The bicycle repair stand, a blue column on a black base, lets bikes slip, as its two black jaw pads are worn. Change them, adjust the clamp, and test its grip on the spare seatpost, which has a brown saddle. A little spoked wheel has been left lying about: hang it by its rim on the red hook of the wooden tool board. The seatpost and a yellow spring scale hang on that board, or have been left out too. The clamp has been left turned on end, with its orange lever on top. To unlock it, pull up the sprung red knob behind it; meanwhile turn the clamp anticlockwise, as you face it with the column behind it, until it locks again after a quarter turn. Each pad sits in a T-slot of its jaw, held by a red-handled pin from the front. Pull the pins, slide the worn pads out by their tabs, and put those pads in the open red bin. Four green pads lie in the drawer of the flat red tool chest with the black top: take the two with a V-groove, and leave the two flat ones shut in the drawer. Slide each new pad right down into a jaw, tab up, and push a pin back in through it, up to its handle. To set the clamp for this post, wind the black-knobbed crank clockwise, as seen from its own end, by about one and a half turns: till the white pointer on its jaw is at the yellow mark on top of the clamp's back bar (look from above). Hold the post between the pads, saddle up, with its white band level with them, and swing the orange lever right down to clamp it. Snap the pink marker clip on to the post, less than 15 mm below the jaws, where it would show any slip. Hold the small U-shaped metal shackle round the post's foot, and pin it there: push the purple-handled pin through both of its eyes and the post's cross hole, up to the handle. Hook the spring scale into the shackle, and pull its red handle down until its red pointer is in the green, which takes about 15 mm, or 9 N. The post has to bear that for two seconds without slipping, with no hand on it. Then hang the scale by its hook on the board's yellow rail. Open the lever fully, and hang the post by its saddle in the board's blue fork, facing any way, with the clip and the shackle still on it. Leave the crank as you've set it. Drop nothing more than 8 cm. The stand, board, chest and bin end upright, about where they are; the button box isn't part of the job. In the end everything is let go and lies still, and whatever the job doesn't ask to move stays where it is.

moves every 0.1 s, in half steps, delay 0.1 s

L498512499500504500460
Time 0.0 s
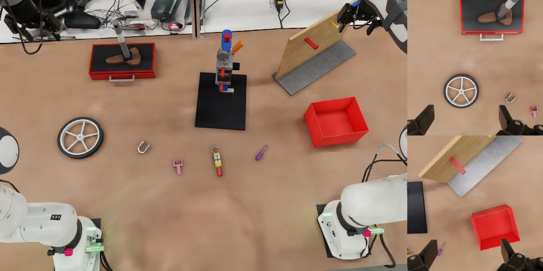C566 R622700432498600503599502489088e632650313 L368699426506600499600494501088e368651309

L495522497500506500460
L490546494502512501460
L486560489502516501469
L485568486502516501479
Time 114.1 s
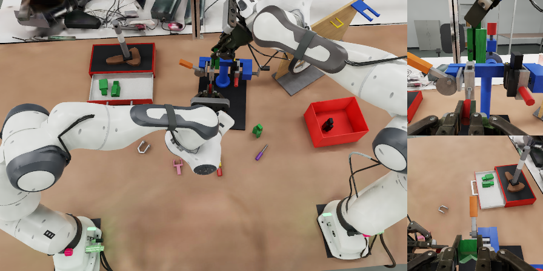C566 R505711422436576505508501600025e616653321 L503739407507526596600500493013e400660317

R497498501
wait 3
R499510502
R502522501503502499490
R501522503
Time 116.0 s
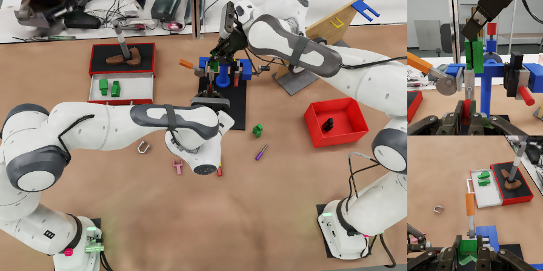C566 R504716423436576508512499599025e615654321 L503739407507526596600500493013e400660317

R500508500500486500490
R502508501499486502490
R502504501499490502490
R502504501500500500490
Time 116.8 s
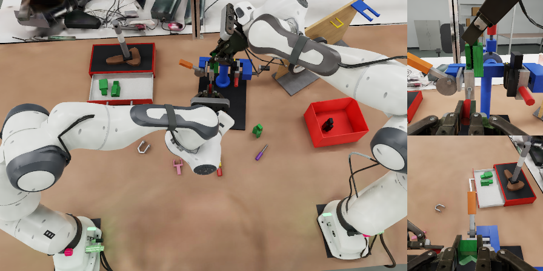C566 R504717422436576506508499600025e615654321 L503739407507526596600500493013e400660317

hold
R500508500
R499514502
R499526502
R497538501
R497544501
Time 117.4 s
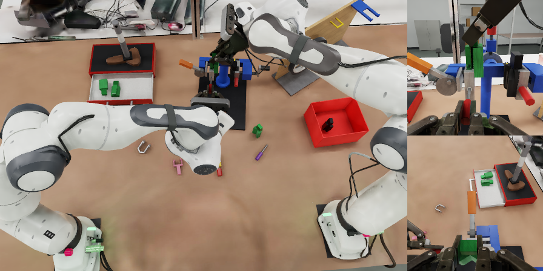C566 R504719422435576506508499600025e615654322 L503739407507526596600500493013e400660317

R497536501
R498530499
R498528499
R498530499
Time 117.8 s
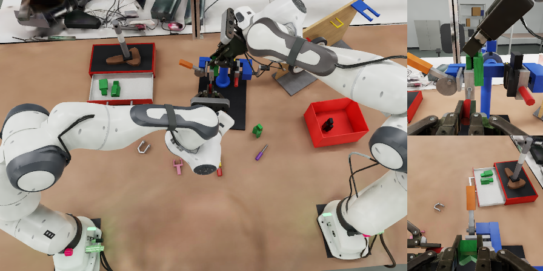C566 R504722423435576506509499600025e614654322 L503739407507526596600500493013e400660317

R496532500
R496536500
R496536500
R496532500
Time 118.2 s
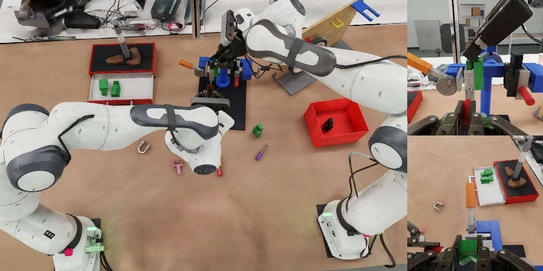C566 R504725423435576506509499600025e614654322 L503739407507526596600500493013e400660317

R496516500
R496504500
R496504500
R496504500
R496504500
R496504500
R496504500
R496504500
R496504500
R496504500
R496504500
R496504500
R496504500
R496502500500500500514
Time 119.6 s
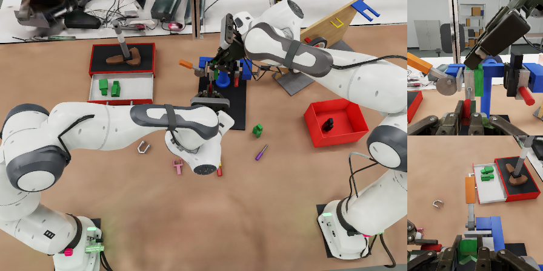C566 R505728423436576506508499600025e614655323 L503739407507526596600500493013e400660317

R496502500500500500514
R496502500500500500514
R499500502500500500507
R511488502 L501500503
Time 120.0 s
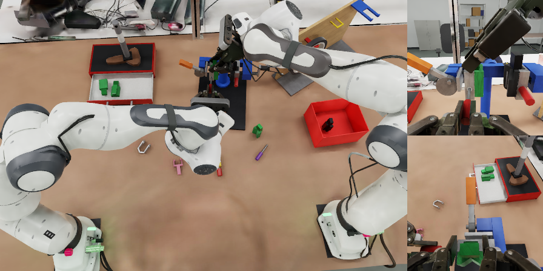C566 R504728422436576506508499600039e613655323 L503739407507526596600500493013e400660317

R517478499 L501500505
R531464495 L501502510
R536462494 L503502511
R535468493 L503502511
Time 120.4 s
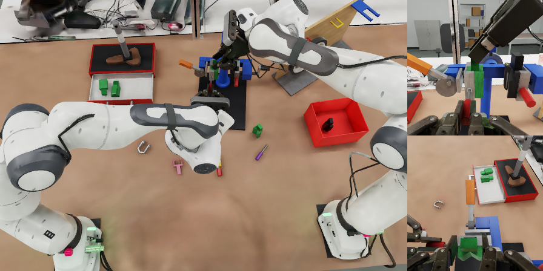C566 R507723423435576506508499600039e615654321 L503739408507526596600500493013e400660317

R521482496 L502502508
R508496498 L502502513
R503502499 L503502518
L503502523
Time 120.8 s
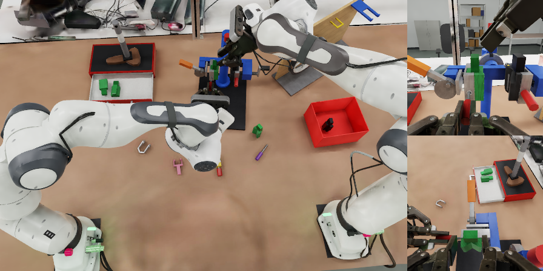C566 R511719422435576506508499600039e618653319 L504739410507526596600500493013e400661318

L502502520
L502502515
L502502515
L502502515
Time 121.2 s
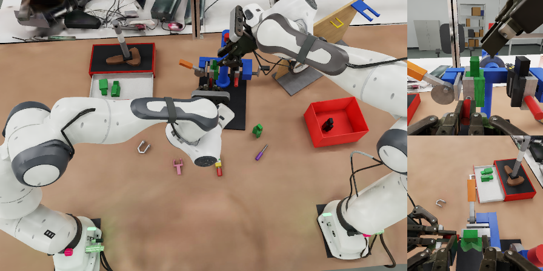C566 R511719422436576506508499600039e618653319 L504739414507526596600500493013e401662320

L501502517
L502502513
L500502507
L500502507
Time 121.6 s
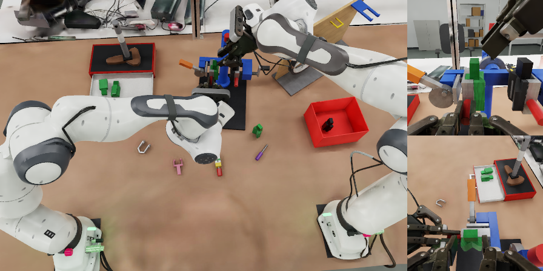C566 R511719422436576506508500600039e618652319 L504739415507526596600500493013e401663321

L500502507
L500502507
L500502507
L500502507
L500502507
L500502507
L500502507
L500502507
L500502507
L500502507
L500502507
R513488498 L500502507500500500515
R525476497499500497500 L501502505500500500515
R547466496500500493500 L501502505500500500515
R557466495498500492500 L502502501499500502507
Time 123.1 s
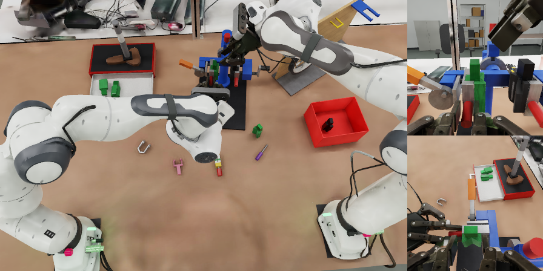C566 R515716422437577506508499600039e619652317 L504739416507526596600500493025e401663321

R556484496498500492500 L499498486
R553502497 L498498476
R549522497500500496500 L498500457
R547528496500500496500 L500498446
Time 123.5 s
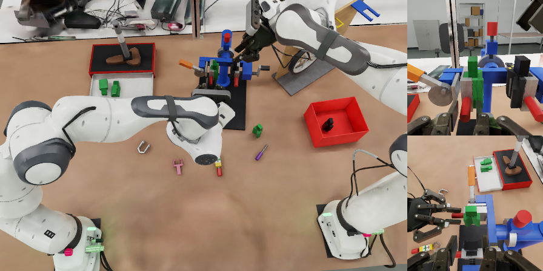C566 R527713421441581505508500600039e623650313 L505739413507526596600501492028e401662320

R527518498 L516498454
R505506499 L534498467
R496498500 L553502485
L562506493
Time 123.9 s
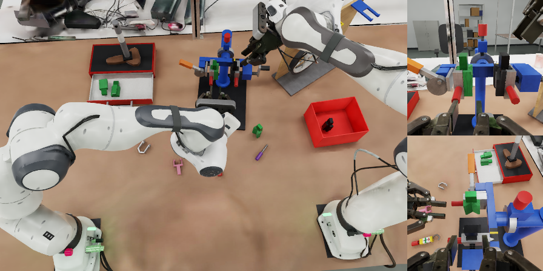C566 R531716420442582505508500600039e625650312 L510739405508526596600500492028e403663318

L566502495
L566500495
L551498505
L540500515
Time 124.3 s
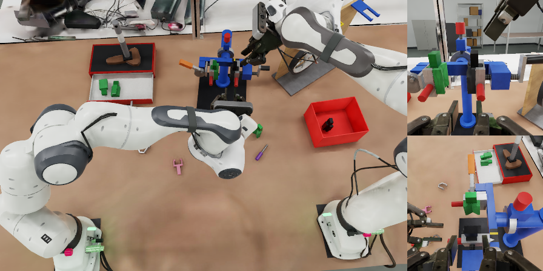C566 R531716420442582505508500600039e625650312 L523739404507526596600500492028e411670323

L519500530
L511500537
L504500540
L507502539
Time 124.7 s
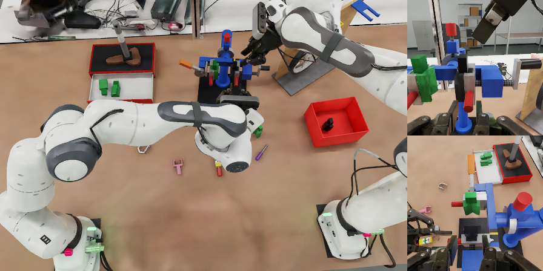C566 R531716420442582505508500600039e625650312 L527739410507526596600500493028e415674325

L505502522
L503502507498502499472
L500498496500502500472
L498498496500500500475
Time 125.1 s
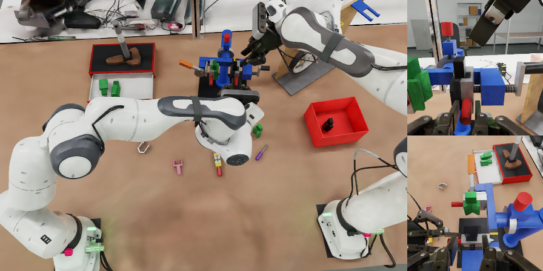C566 R531716420442581505508500600039e625650312 L528739414507526596600500492020e415676327

L498502499500500500485
L498502499500500500486
L498502499500500500486
L498502499500500500486
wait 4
L498500496
L498500492
L498500485
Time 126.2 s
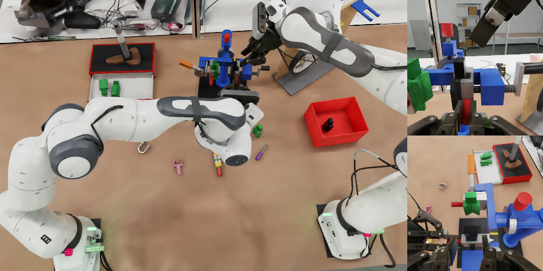C566 R531716420442581505508500600039e625650312 L528739413508526596600500492014e415675327

L496500479
L497500477
L497500482
L499500486
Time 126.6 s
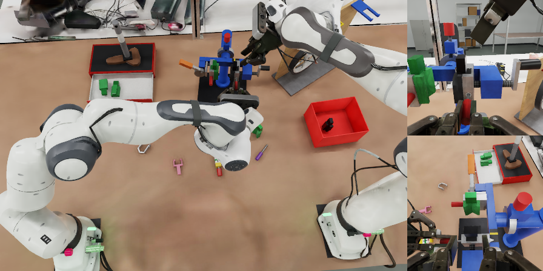C566 R531716420442581505508500600039e625650312 L527739409508526596600500492014e414674325

L498500487
L499500486
L498500485
L499498490
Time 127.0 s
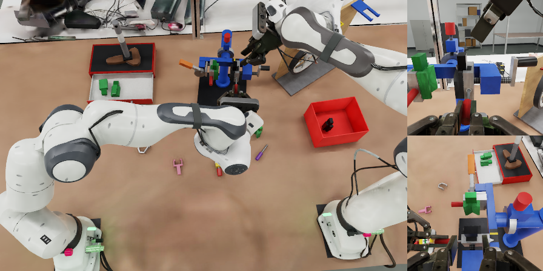C566 R531716420442581505508500600039e625650312 L527739406508526596600500492014e414673325

L499498495
L500498500
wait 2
R495508501
R487516502
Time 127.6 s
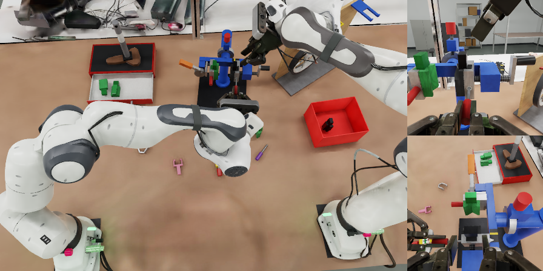C566 R531716420442581505508500600039e625650312 L527739405508526596600500492014e414673324

R480530502
R476536502
R477534500
R481526500
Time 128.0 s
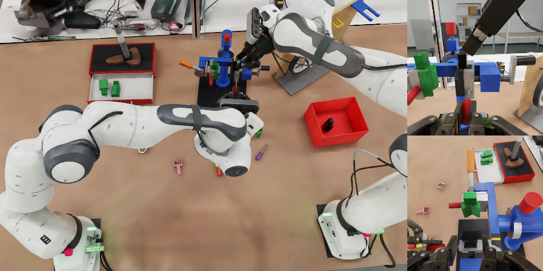C566 R527723421442582505508500600039e623651314 L527739405508527596600500492014e414673324

R486520501
R486520501
R490512501500498500462
R496504500500498500462
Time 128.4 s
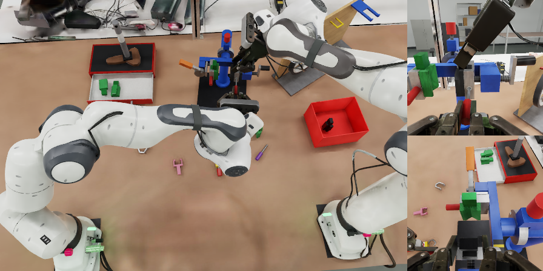C566 R524727421442582505508500600037e621651316 L527739405508526596600500492014e414673324

R500496500500500500465
R503498499500500500475
R502498501500500500476
R502498501500500500476
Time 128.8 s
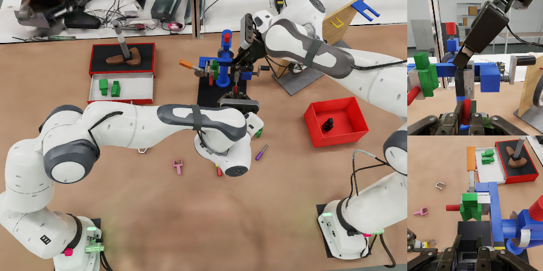C566 R523727421442581504507500600025e621651317 L527739405508526596600500492014e414673324

R502498501500500500476
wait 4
R502492501
R502486501
R503470502
R503456502
R502448501
R502440501
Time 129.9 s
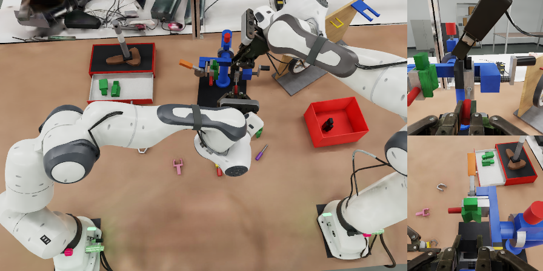C566 R524722421442582504507500600025e621651316 L527739405508526596600500492014e414673324

R502434501
R500450500
R497484498
R495500497
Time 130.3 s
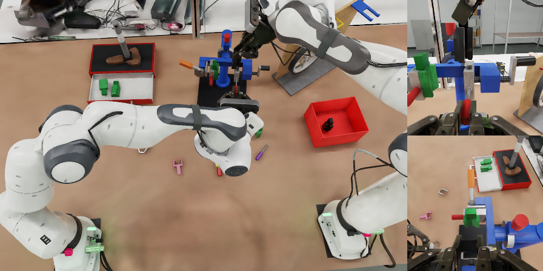C566 R525710421442581505508500600025e623651314 L527739405508526596600500492014e414672324

R495510497
R495506497
R495504497
R496504500
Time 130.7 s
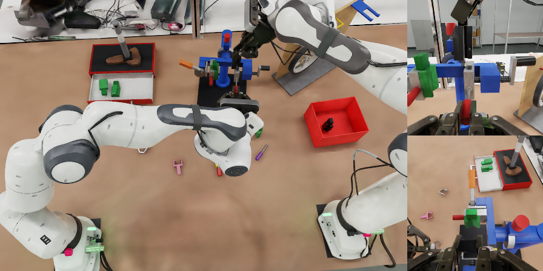C566 R524710421442581504507500600025e623651314 L527739405508526596600500492014e414672324

hold
hold
hold
hold
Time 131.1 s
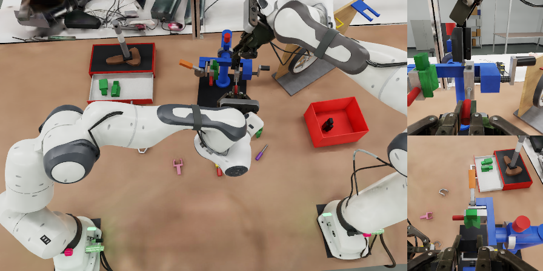C566 R524710421442581504507500600025e622651314 L527739405508526596600500492014e414672324

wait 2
R508496491500504496490
R515492483499506490490
R531482465499510483490
R545478452497514477490
R544480454499514478490
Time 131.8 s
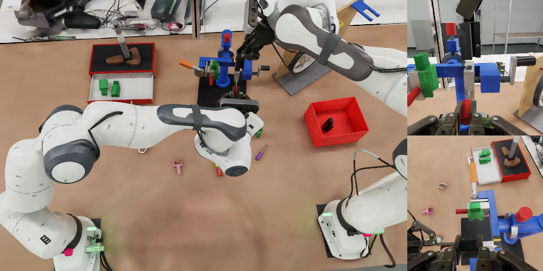C566 R528708417450586507513500599025e624650310 L527739405508526596600500492014e414672324

R547492461500512481490
R556504468498512480490
R550506474498510485490
R547508479499508490490
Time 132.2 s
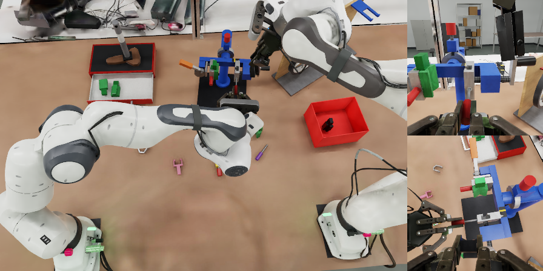C566 R539706409464593510523498597025e629649302 L527739405508526596600500492014e414672324

R558524486499506490490
R562530490499504490490
R557526490499504495490
R557530490499504495490
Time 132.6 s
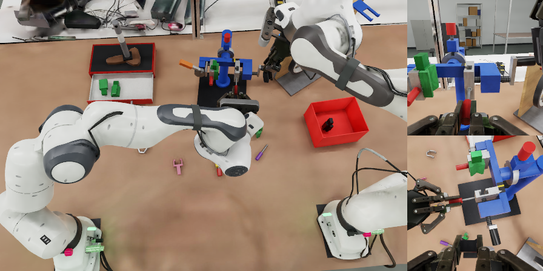C566 R550710407471595511527497596025e632649297 L527739405508526596600500492014e414672324

R563534491497504493490
R558530493499504495490
R557530495499502495490
R562532493499502495490
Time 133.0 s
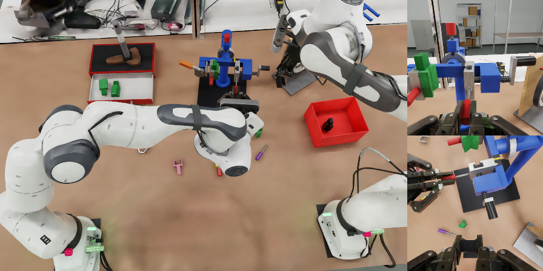C566 R562717405476597510530498595025e634649293 L527739405508526596600500492014e414672324

R560532494499504495490
R560532494499504495490
R558532493499504495490
R561532495499502495490
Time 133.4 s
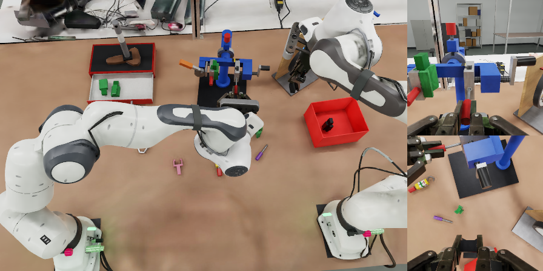C566 R575724404481598509533498594025e636649289 L527739405508526596600500492014e414672324

R559532496499502495490
R559534496499502495490
R558536497499502495490
R558536497499502497490
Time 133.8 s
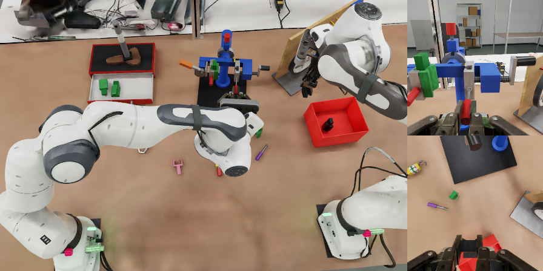C566 R588731404486599508535497594025e638650286 L527739405508526596600500492014e414672324

R557536499499502497490
R558536497498502496490
R557536499498502496490
R556536501498502496490
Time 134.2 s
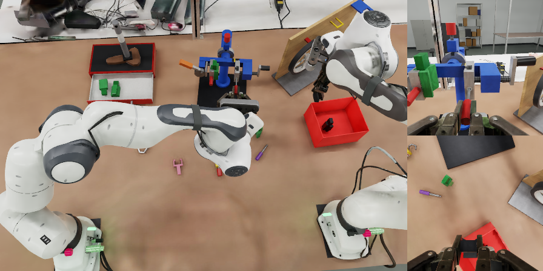C566 R600738403489599507537498593025e639650285 L527739405508526596600500492014e414672324

R557538502
R555538502498500496490
R557538502498502496490
R556538501
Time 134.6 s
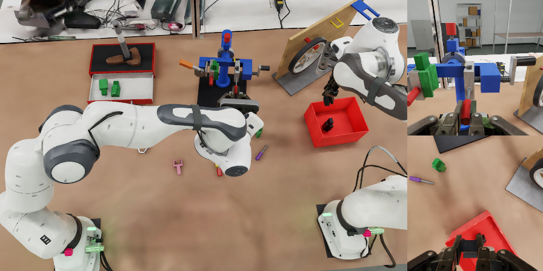C566 R612746404492600505539498592025e639650286 L527739405508526596600500492014e414672324

R555538502499502497490
R557538502498502496490
R555540502496502495490
R556540503
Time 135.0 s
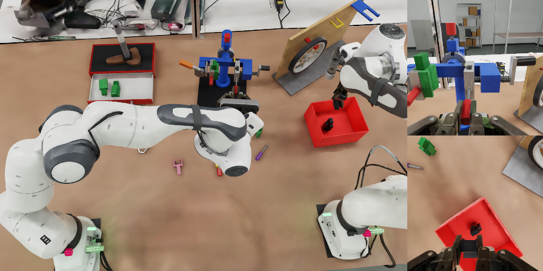C566 R624754404495600503540499591025e639649288 L527739405508526596600500492014e414672324

R557538502498500496490
R556536501
R555538502498502496490
R550542502
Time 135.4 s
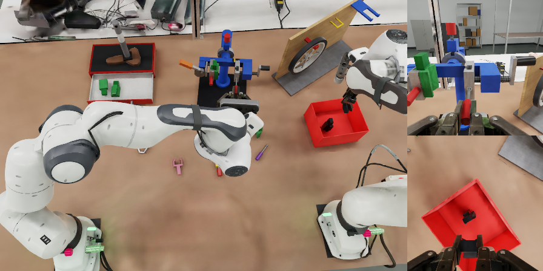C566 R636762404498600501541499591025e638649293 L527739405508526596600500492014e414672324

R547544500498502496490
R532550501
R525554501
R513564501
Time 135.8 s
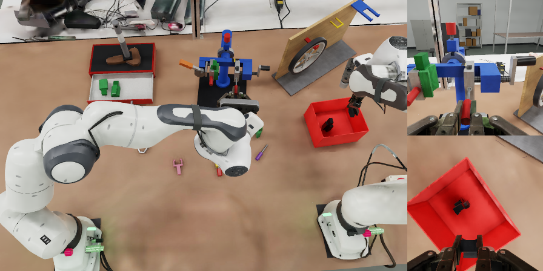C566 R645771404500600500543500590025e638649299 L527739405508526596600500492014e414672324

R506566501
R499568502
R497564501
R498540499
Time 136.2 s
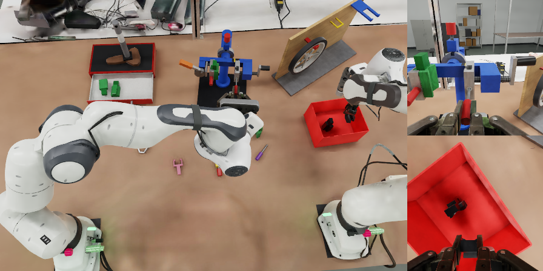C566 R647785404500600500543500590025e637649309 L527739405508526596600500492014e414672324

R497530501
R497528501
R498538499
R500528500
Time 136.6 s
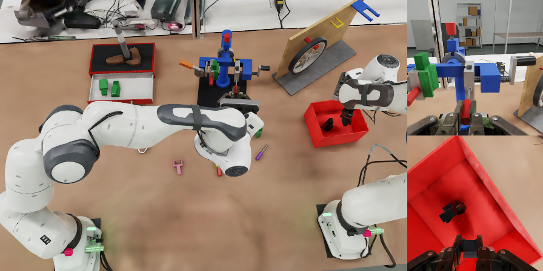C566 R646792404500600500543500590025e636650314 L527739405508526596600500492014e414672324

R499516502
R498514499
R498518499
R500518500
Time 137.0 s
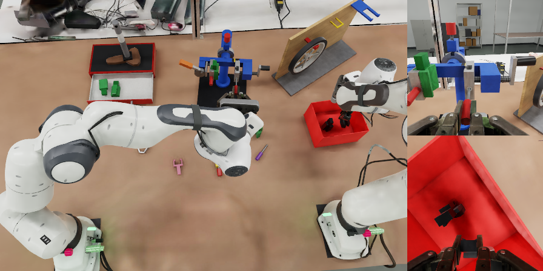C566 R647796404500600500543500590025e635651318 L527739405508526596600500492014e414672324

R500514500
R498514499
R498512499
R497506501
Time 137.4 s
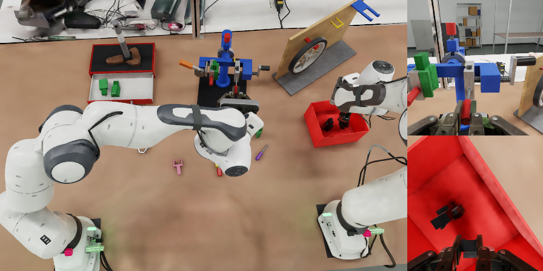C566 R647799404500600500543500590025e635652321 L527739405508526596600500492014e414672324

hold
hold
hold
hold
R501500498498500499515
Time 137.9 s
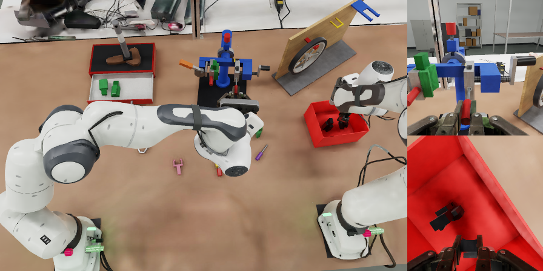C566 R646800405500600500543500590025e635652322 L527739405508526596600500492014e414672324

R501500498498500499515
R501500498500500500515
R500500500500500500508
R500480500
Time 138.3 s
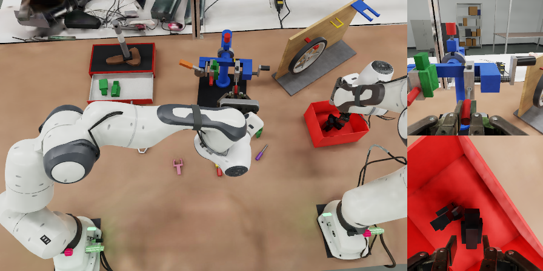C566 R646800404500600500543500590040e635652321 L527739405508526596600500492014e414672324

R500460500
R499422497
R500400496
R489406496496496502500
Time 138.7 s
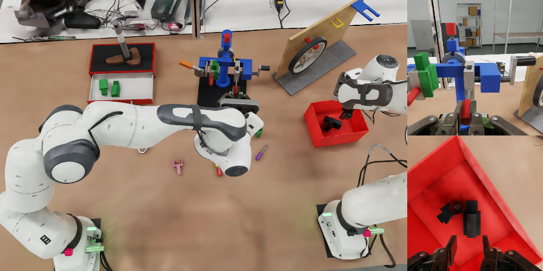C566 R646789405500600500542500591040e636650313 L527739405508526596600500492014e414672324

R480426495495492504500
R460464497495486509500
R448482497496482511500
R439502493493478515500
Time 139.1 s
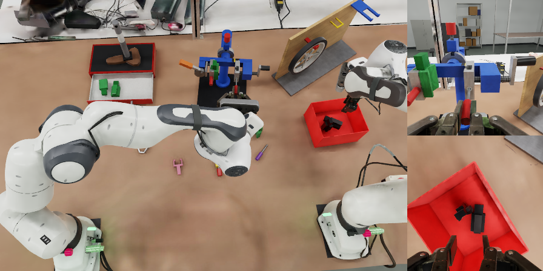C566 R640776404496600498535504594040e637649304 L527739405508526596600500492014e414672324

R435510496492476514500
R431516498492476516500
R431514498493478515500
R432512497494478517500
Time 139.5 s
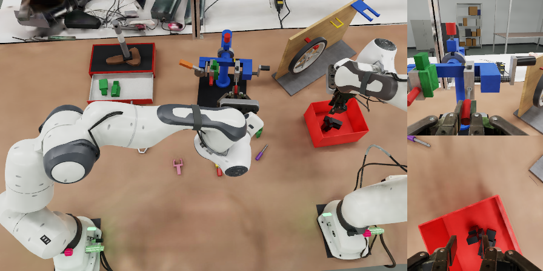C566 R626778403486599491517511598040e636649308 L527739405508526596600500492014e414672324

R430512496494476517500
R431514498496476519500
R431514498497476517500
R432512497496478519500
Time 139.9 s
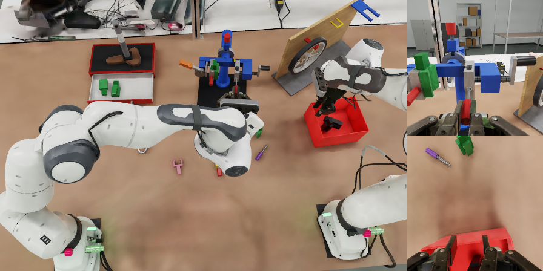C566 R611781402476596484497516599040e633650314 L527739405508526596600500492014e414672324

R432512497496478519500
R433514499498478520500
R429514497498478520500
R429514497499478521500
